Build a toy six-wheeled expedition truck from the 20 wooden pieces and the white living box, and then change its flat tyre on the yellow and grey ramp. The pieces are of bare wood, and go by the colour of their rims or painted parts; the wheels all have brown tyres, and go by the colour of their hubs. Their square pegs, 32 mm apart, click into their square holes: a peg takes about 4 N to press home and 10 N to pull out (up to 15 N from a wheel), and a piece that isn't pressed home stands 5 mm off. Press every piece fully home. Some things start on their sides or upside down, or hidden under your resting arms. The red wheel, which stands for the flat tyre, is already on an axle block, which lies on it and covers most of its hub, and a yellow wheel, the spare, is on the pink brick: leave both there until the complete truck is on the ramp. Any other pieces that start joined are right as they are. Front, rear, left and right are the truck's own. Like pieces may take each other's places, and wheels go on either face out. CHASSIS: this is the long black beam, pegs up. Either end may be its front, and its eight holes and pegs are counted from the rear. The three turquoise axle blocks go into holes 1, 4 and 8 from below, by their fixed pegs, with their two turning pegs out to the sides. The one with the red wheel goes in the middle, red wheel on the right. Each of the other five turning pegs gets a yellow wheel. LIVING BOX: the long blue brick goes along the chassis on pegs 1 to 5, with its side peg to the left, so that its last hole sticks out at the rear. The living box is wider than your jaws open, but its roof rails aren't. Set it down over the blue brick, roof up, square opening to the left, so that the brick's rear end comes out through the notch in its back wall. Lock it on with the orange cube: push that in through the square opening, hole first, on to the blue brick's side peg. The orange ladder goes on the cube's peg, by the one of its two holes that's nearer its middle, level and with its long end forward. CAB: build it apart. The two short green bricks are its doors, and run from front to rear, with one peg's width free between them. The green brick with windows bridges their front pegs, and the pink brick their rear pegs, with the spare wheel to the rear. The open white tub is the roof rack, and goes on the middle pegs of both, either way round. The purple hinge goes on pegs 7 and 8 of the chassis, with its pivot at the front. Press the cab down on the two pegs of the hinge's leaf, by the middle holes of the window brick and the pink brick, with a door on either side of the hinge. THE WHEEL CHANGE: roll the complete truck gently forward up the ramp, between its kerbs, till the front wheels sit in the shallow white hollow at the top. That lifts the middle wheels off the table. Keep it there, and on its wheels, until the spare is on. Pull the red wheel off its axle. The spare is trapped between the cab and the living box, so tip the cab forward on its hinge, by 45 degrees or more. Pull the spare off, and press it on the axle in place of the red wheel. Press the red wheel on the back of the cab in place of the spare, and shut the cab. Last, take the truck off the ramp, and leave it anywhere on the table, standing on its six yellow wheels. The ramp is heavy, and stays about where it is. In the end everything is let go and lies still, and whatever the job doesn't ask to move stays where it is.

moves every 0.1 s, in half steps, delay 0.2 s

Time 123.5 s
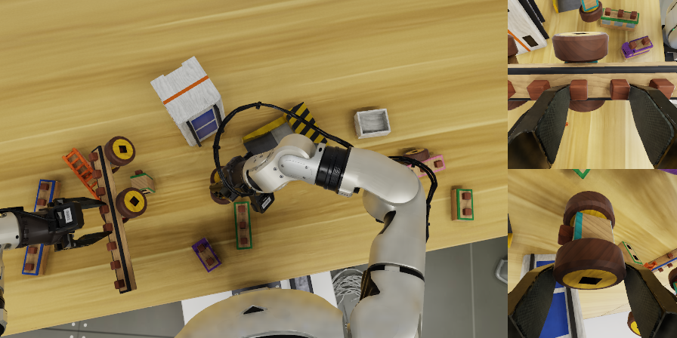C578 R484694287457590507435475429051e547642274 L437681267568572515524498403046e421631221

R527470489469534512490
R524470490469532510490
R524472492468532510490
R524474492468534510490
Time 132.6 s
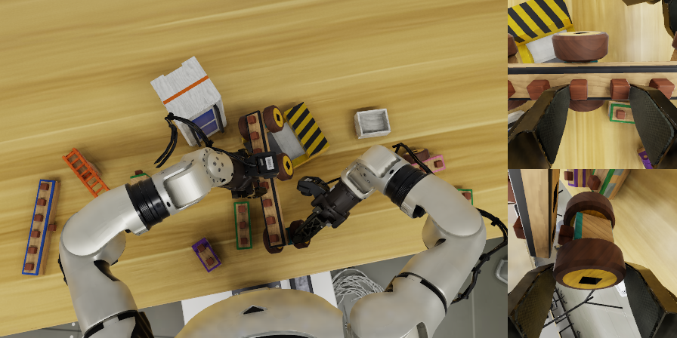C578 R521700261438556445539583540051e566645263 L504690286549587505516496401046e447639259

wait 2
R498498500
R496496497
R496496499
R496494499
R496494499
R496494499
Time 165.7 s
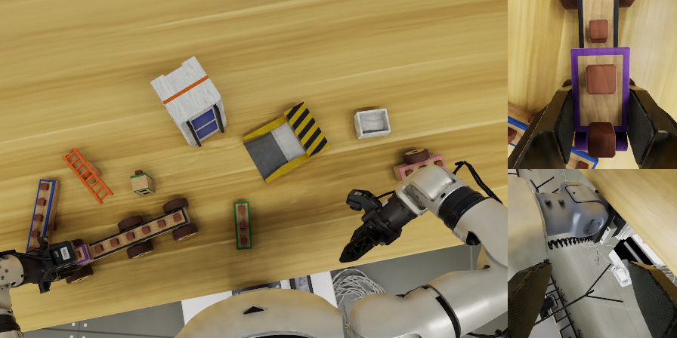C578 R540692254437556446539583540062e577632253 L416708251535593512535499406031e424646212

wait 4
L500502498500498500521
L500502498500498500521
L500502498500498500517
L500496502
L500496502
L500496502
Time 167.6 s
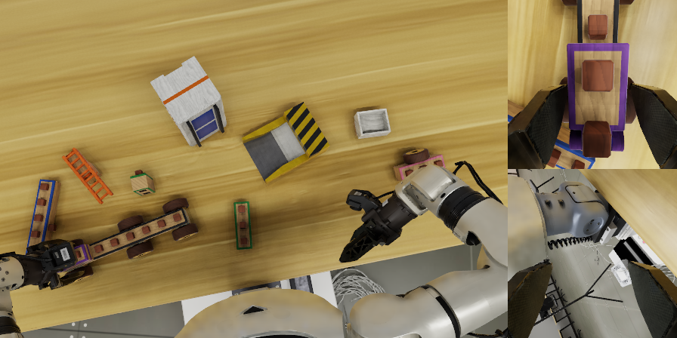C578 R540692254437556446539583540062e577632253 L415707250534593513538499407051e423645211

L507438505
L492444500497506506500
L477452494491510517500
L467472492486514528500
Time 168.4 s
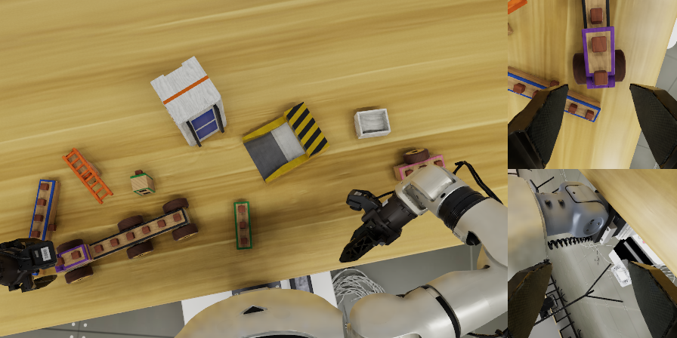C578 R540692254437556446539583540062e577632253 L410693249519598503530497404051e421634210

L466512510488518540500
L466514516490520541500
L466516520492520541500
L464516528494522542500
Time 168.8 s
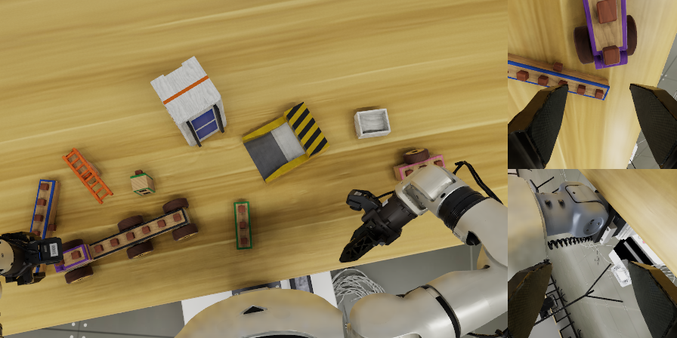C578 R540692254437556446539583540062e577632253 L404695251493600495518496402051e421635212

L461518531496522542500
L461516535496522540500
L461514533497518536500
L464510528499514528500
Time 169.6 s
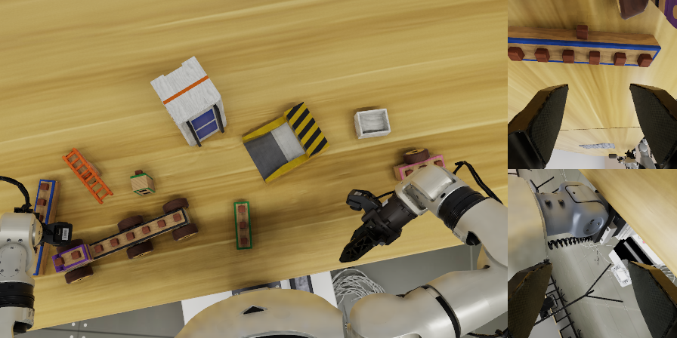C578 R540692254437556446539583540062e577632253 L394701261457590498498497400051e422642220

L485502515500508512500
L487504516500508512500
L487502516502508513500
L489500514500506510500
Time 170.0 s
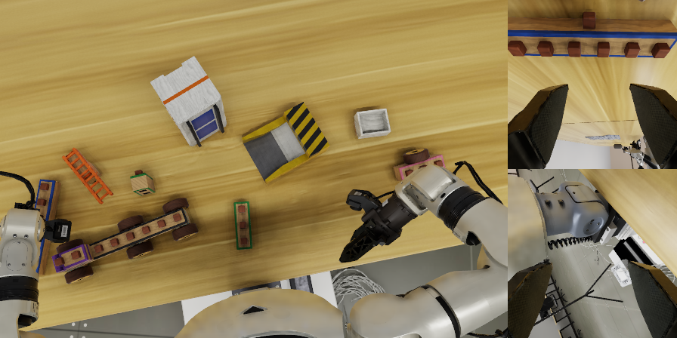C578 R540692254437556446539583540062e577632253 L392702263453588500495497400051e423644221

L492498509501504506500
L495498505
L497498504
L497498504
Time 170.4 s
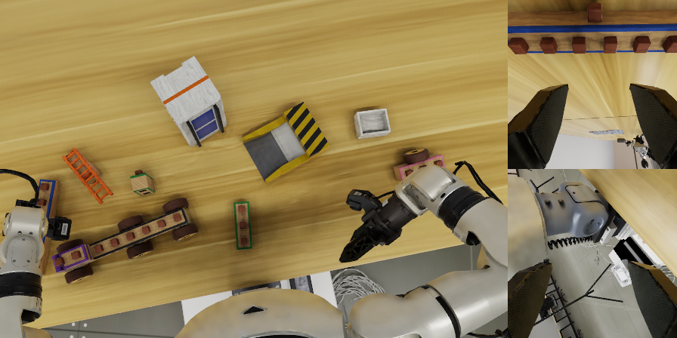C578 R540692254437556446539583540062e577632253 L391702265449586502493498400051e423645222

L497498504
L498498502
hold
hold
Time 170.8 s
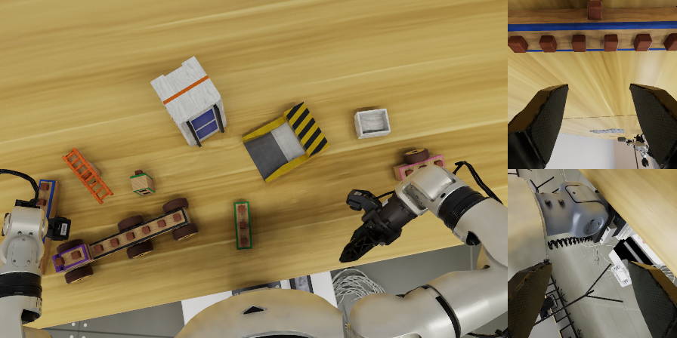C578 R540692254437556446539583540062e577632253 L391702265449586502492497400051e423645222

hold
L501520504
L500538508
L495534503
L493528497
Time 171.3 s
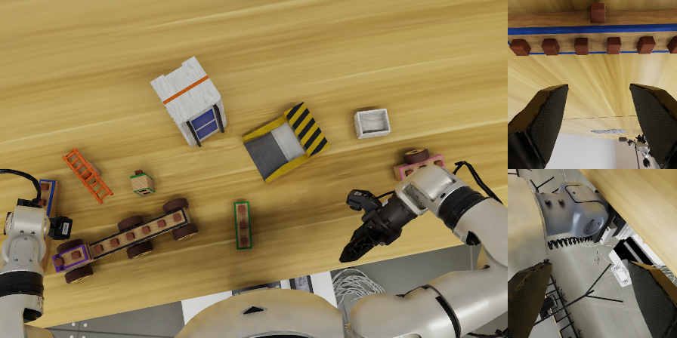C578 R540692254438556446539583540062e577632253 L391704266449586503491498400051e424646223

L494526497
L498520500
L496516497
L498516498
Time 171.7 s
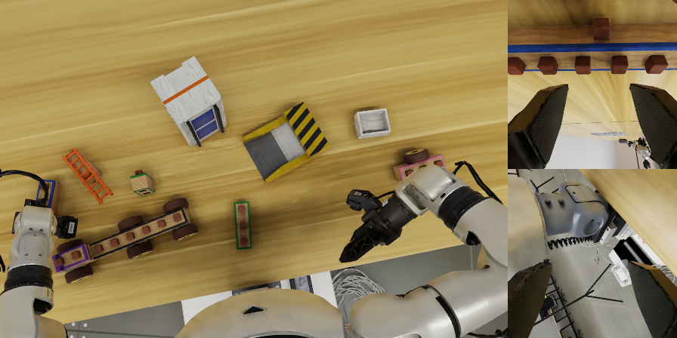C578 R540692254438556446539583540062e577632253 L391710266449586502492498400051e426649225

L500518500
L498516500
L496516497
L498518498
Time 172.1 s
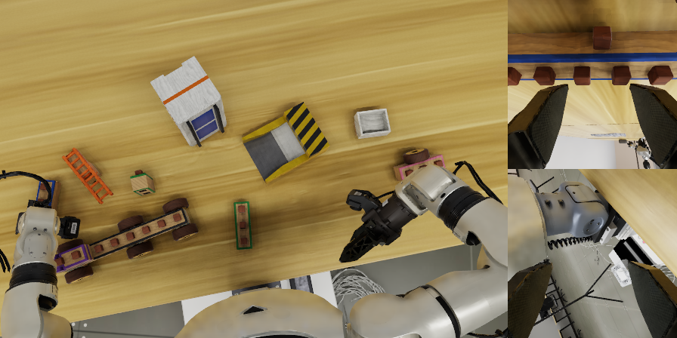C578 R540692254438556446539583540062e577632253 L391712266449586502492498400051e426650226

L498514498
L498506498
hold
hold
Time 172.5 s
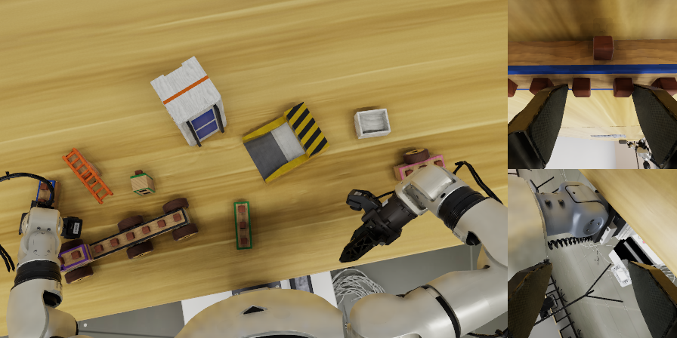C578 R540692254438556446539583540062e577632253 L391715266449586502492498400051e427652227

hold
L500502498500502500460
L500502498500500500460
L502502498500500500460
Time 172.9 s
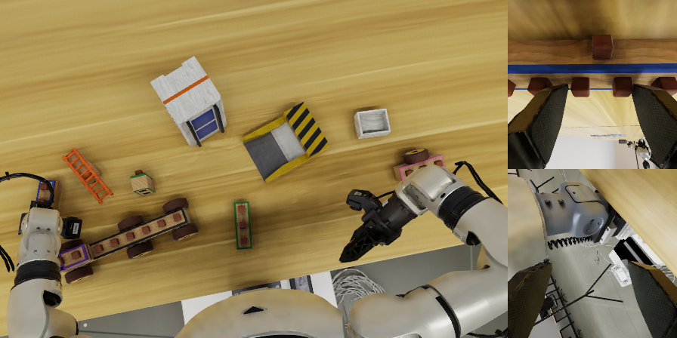C578 R540692254438556446539583540062e577632253 L390715266448586502492498400045e427652227

L500502498500500500460
L500502498500500500460
hold
hold
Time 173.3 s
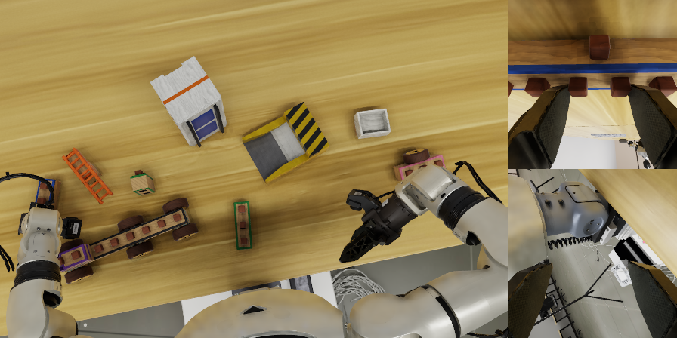C578 R540692254438556446539583540062e577632253 L390715266448585503492498400045e427651227

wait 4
L502472498
L504440501
L519406518500510500490
L534388537504520499490
L549384542502528498490
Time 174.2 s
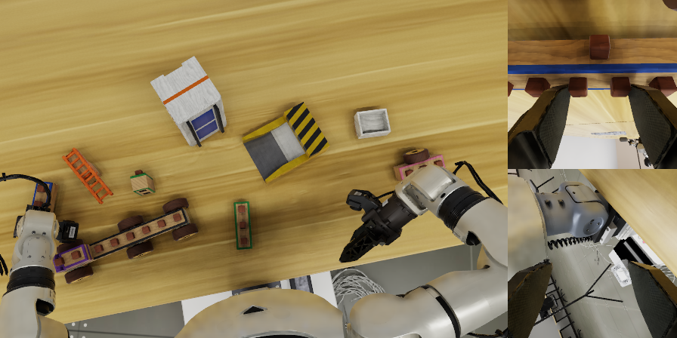C578 R540692254438556446539583540062e577632253 L390709265448585502490496401045e425648224

L559384544502532498490
L567384543502536498490
L570386540502538498490
L578398537500540498490
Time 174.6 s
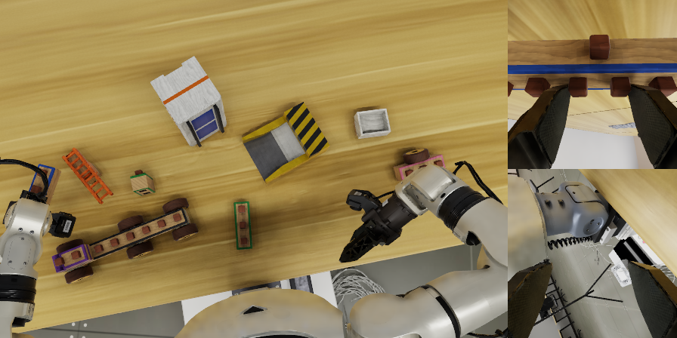C578 R540692254438556446539583540062e577632253 L399688270449585511472495404046e422638221

L581406534500542500490
L581428524502542500490
L578444517502542502490
L555462511502528502490
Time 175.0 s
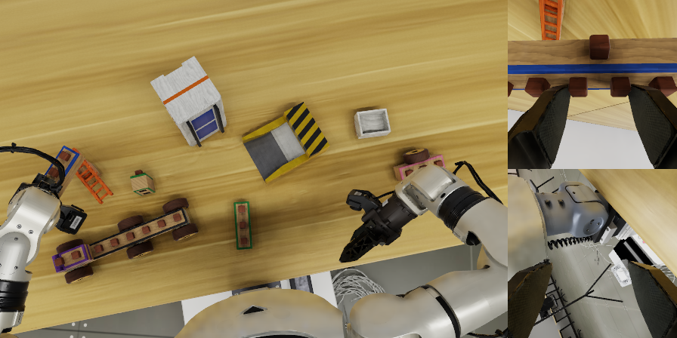C578 R540692254438556446539583540062e577632253 L410674275453586521451495413046e421632221

L557476511504530503490e500480502
L566488507504534501490e500482502
L553494502502526500490
L555512498502526498490
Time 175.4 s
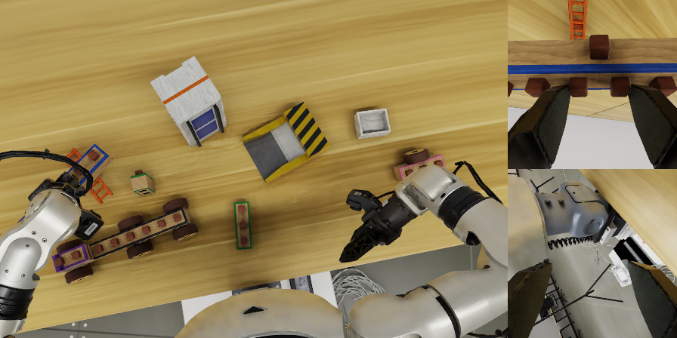C578 R540692254438556446539583540062e577632253 L422669277458585531432494427046e421630222

L557520499504528501490
L553520500506528503490
L549526501506526503490
L547536497506524501490e501514504
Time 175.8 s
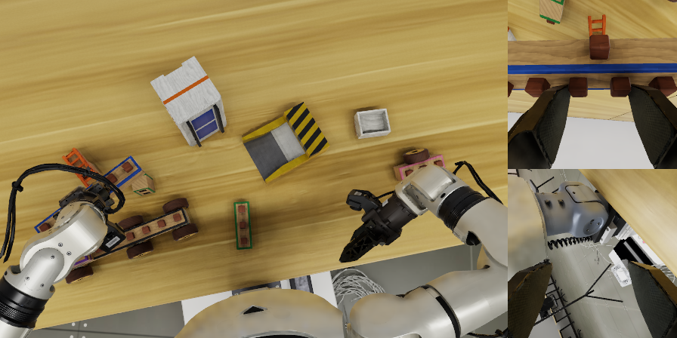C578 R540692254438556446539583540062e577632253 L431673275465587535422494438046e421630222

L550542495506524501490e501518504
L531526498506516503490
L524522501506514503490
L518520501506512503490
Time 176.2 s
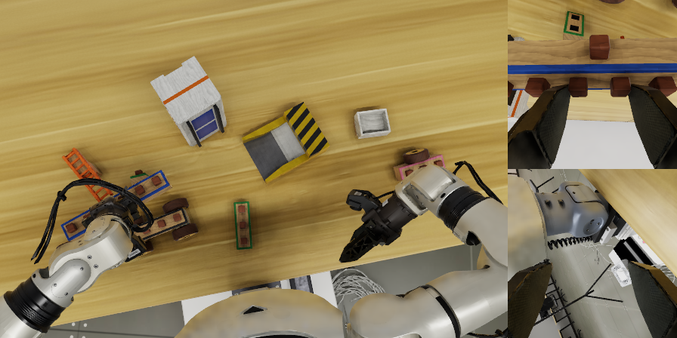C578 R540692254438556446539583540062e577632253 L440682273471586541413494451046e421634222

L520522502506512501490
L516516503508510502490
L513510505508508502490
L511506504506506501490
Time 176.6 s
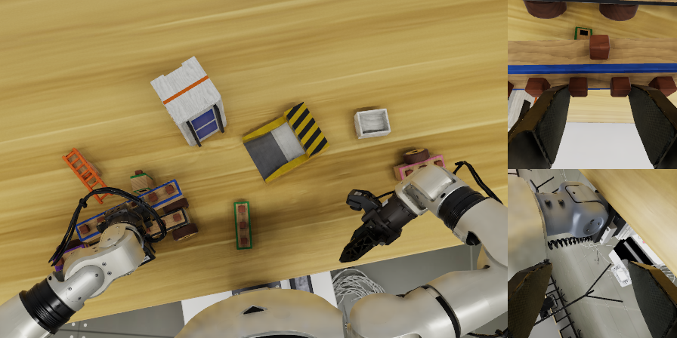C578 R540692254438556446539583540062e577632253 L443687272473586543411494456046e421636222

L511504506506506501490
L509506504504506501490
L511506506504506501490
L509504506504504501490
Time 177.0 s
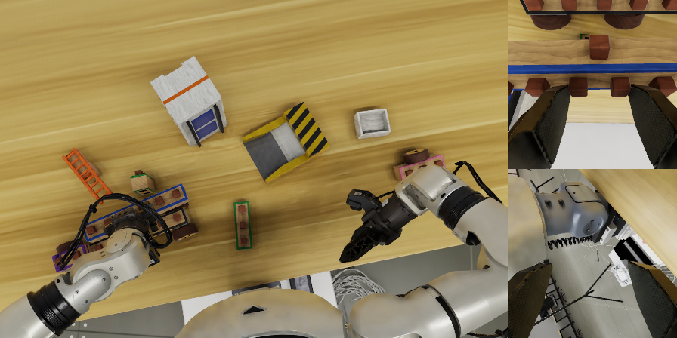C578 R540692254438556446539583540062e577632253 L445690271475586544409495459046e422639222

L505500507
L501496506
L500494508
L498494508
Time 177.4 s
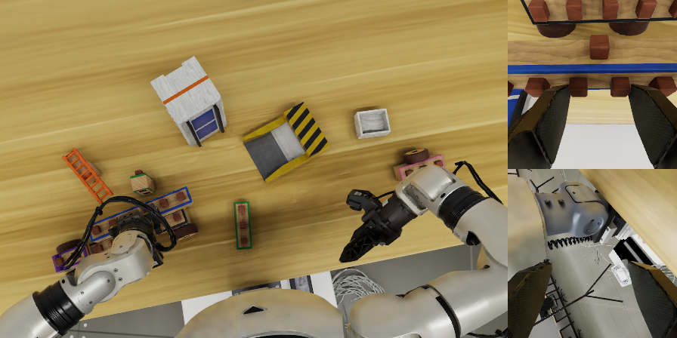C578 R540692254438556446539583540062e577632253 L446691271476586545408495461046e422640222

L498492508
L498492508
L501492506
L501494506
L501496504
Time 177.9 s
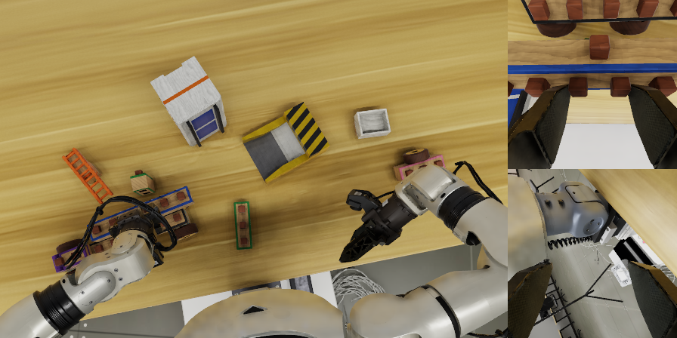C578 R540692254438556446539583540062e577632253 L446691271476586545408495461046e422640222

hold
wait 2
L507504487
L512510478
L515514472500500498490
